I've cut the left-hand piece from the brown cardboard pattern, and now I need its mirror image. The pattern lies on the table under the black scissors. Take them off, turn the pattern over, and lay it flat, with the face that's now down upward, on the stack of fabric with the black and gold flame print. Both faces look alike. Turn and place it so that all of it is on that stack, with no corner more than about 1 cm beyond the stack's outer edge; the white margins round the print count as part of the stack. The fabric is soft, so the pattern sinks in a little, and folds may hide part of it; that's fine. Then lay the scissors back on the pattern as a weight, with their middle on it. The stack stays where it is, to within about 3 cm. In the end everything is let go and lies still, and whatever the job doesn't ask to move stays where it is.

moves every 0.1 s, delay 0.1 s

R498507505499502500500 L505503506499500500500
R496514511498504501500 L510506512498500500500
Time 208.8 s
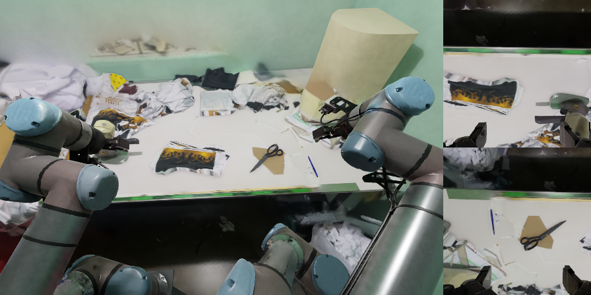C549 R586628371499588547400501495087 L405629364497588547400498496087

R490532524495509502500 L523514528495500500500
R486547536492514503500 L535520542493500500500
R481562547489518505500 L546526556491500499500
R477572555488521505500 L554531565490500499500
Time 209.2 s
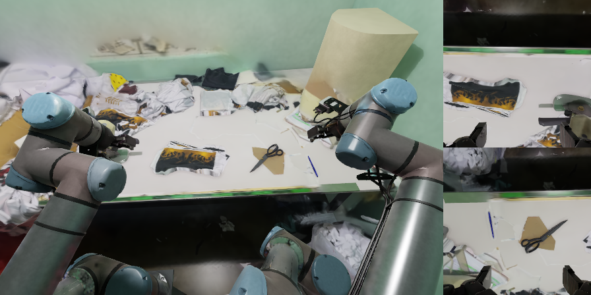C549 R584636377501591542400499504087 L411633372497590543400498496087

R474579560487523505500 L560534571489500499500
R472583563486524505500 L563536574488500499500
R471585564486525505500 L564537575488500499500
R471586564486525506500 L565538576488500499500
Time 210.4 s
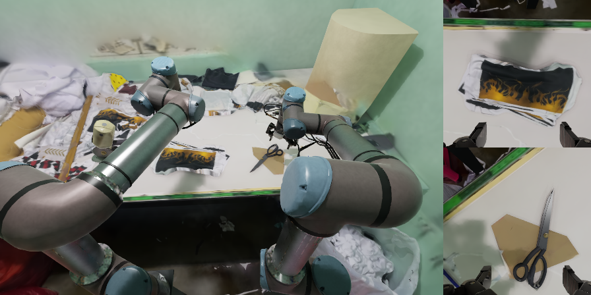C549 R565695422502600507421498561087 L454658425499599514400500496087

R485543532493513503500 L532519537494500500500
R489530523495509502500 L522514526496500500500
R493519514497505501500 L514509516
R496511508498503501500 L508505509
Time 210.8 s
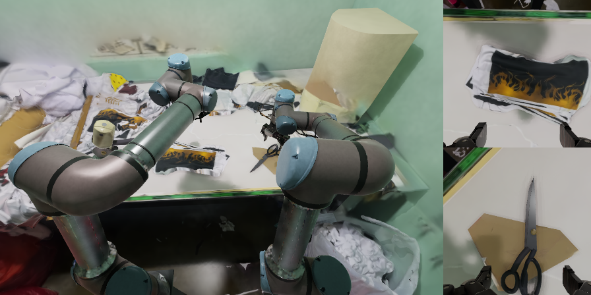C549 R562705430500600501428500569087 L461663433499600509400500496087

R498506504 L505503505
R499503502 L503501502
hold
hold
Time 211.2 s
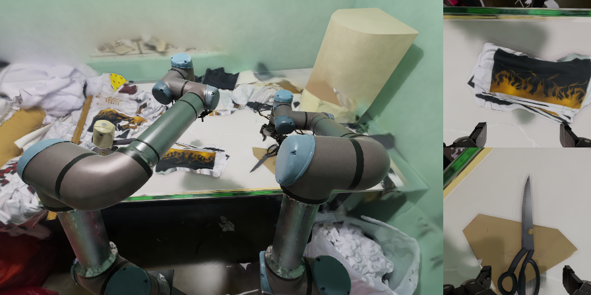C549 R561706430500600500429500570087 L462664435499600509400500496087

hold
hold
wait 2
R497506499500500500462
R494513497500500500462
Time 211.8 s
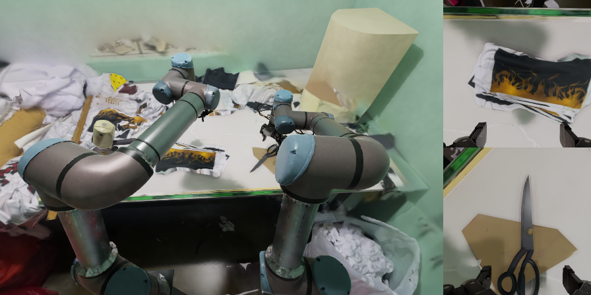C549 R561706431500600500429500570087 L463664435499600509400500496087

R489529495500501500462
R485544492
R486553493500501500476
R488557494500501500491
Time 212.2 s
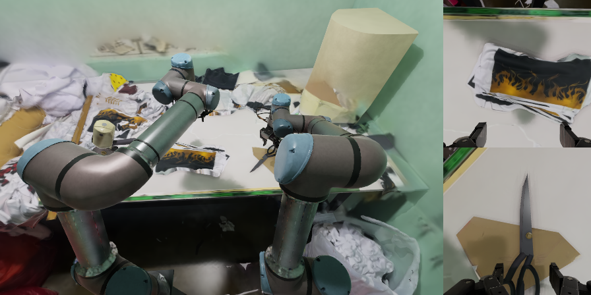C549 R559714430500600500429500571049 L463663435499600509400500496087

R492550495
R495542497
R497530497
R498521498
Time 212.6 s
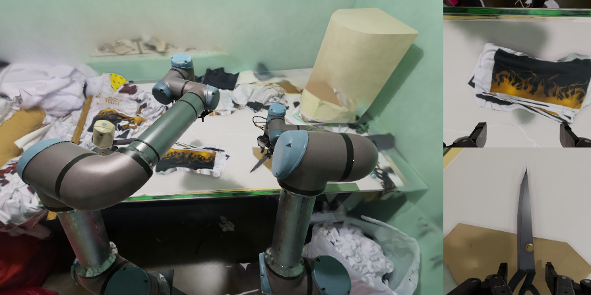C549 R557725429500600500430500571050 L463663435499600509400500496087

R499513499
R499508499
R499504499
R499502499
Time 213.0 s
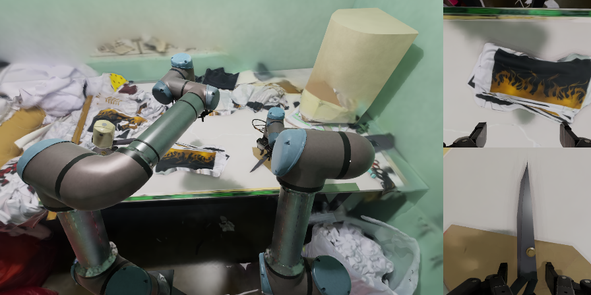C549 R557728429500600500430500571050 L462663435499600509400500496087

hold
hold
hold
R500501499500500500460
R500500500500500500460
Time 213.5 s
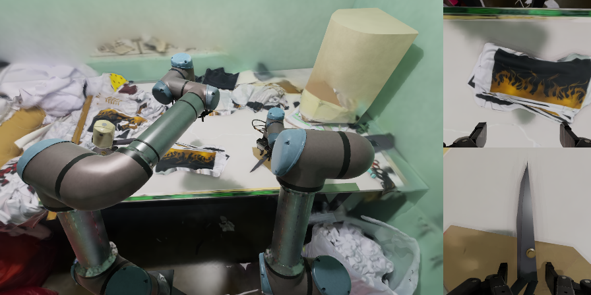C549 R557728428500600500430500571050 L462663435499600509400500496087

R500500500500500500460
hold
R500500500500500500463
R500500500500500499475
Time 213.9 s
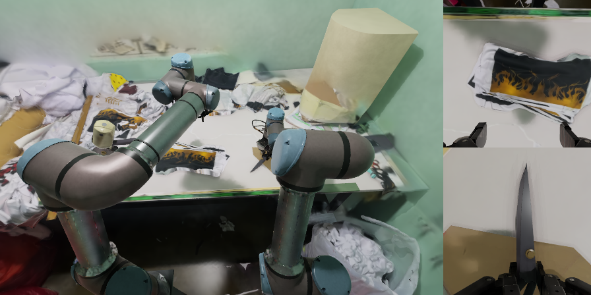C549 R557728428500600500430500571026 L462663435499600509400500496087

R500500500500500499475
R500494500500500500475 L500500500500500500476
R501488500 L500500500500500500476
R505475499 L508504501501501500476
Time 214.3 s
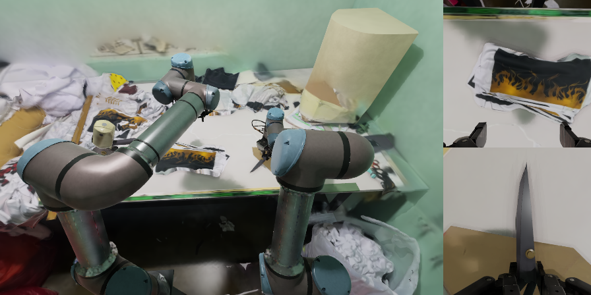C549 R557728428500600499430501571026 L462663435499600509400500496087

R509461499 L516507503
R527452495 L537517506503503499490
R544448490 L556526508505505499500
R566447483 L574534510506506499500
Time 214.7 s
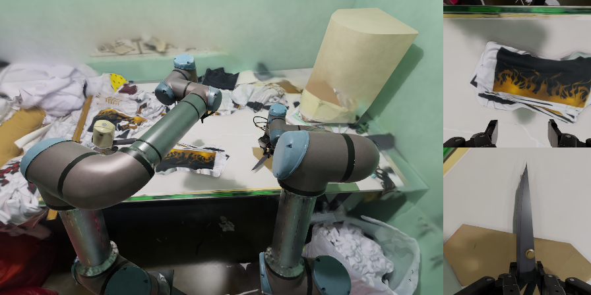C549 R560720427500600499430501571026 L468666436500599510400500498063

R583448478 L587539511507507499500
R595450474 L595542512508507499500
R601451471 L600544512509508499500
R605453470 L602545512509508499500
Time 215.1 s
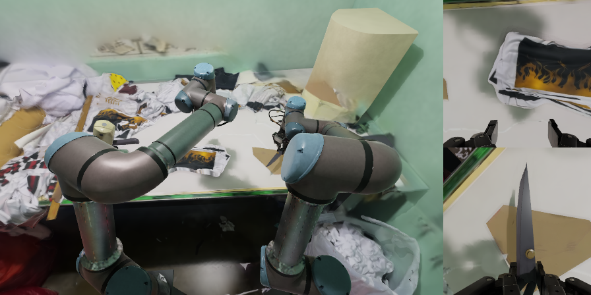C549 R577709423500600499430500571026 L486674439501599516400501503063

R607455469 L603546512509508499500
R610461469 L603545513509508499500
R612465469 L603545513509508499500
R613471468 L603545513509508499500
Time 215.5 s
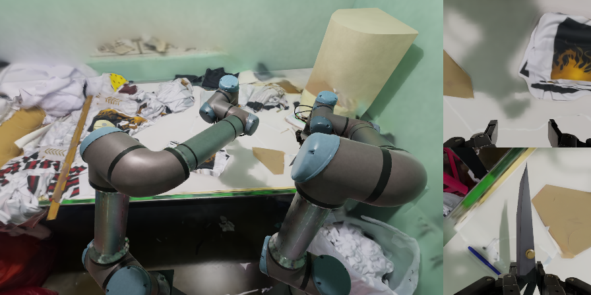C549 R606698416499600499430500571026 L513686443503597524401501511063

R614475468 L604545513509508499500
R615477467 L604545513509508499500
R615478467 L604545513509508499500
R616479467 L598547512508507499500
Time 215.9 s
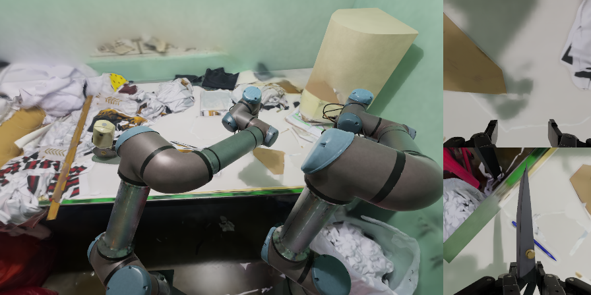C549 R630693409499600499430500571026 L535696446505595530401500517063

R616481467 L592549510507506499500
R616481467 L579554507505505499500
R616481467 L568558505504503499500
R613482468 L554558503502502499500
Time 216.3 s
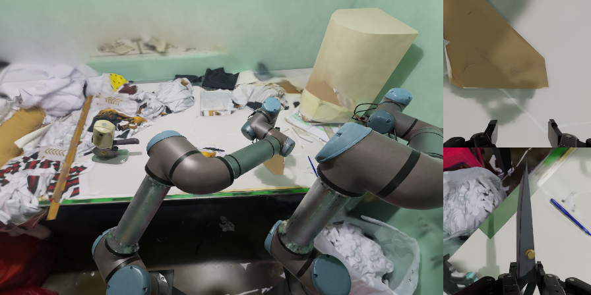C549 R661688401499600500430500571026 L559709449508593535403500522063

R609483468 L543557502
R594485472 L529549501
R580487476 L519541500
R558491482 L511531500
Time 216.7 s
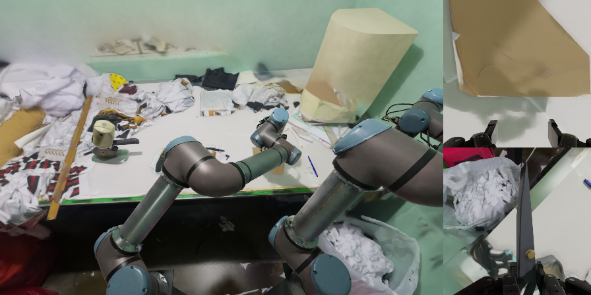C549 R686684395499600500430500571026 L568722450508593536403500523063

R541493488 L506523499
R525496492 L504514499
R515497495 L502508499
R508498497 L501505499
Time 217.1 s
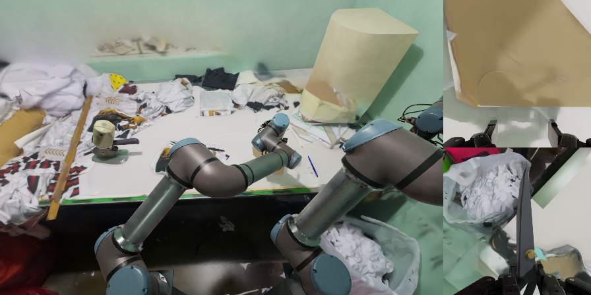C549 R695683392499600500430500571026 L570727450509593536403500523063

R504498498 L501503499
R503499499 L501502499
R502499499 L501502499
hold
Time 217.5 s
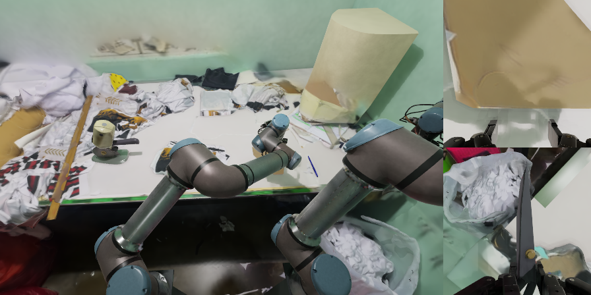C549 R696683392499600500430500571026 L570727450509593536403500523063

hold
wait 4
L500502502501499500500
L500506503
L500508503
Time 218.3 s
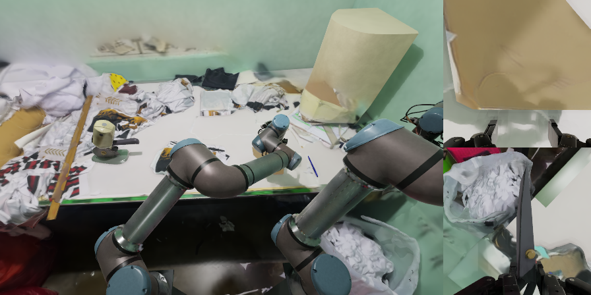C549 R696682392500600500430500571026 L570728450508593536403500523063

L500509502
L500507499
L499506496
L498505492
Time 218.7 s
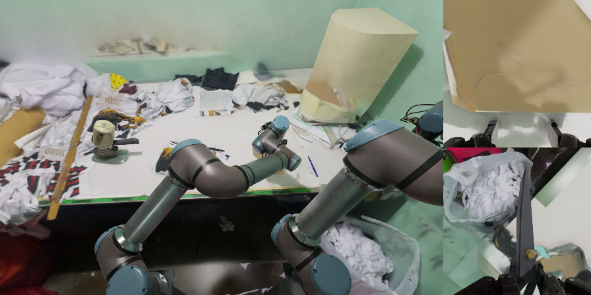C549 R696682392500600500430500571026 L570730450508593537403500522063

L498504489
L497503486
L498503485
L497502482499502501500
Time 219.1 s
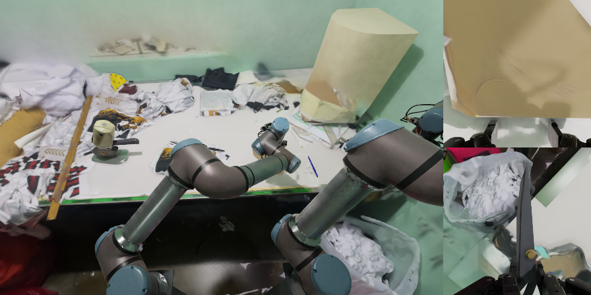C549 R696682392499600500430500571026 L569730448509592538402500522064

L497502477499503501500
L497502478499503501500
L497501476499504501500
L497501477499504500500
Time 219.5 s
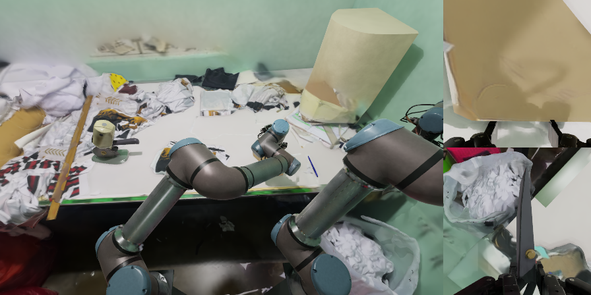C549 R696682392499600500430500571026 L569730444509592537403500524064

L498500481499503500500
L497500480499504500500
L497500479499504500500
L498500483499503500500
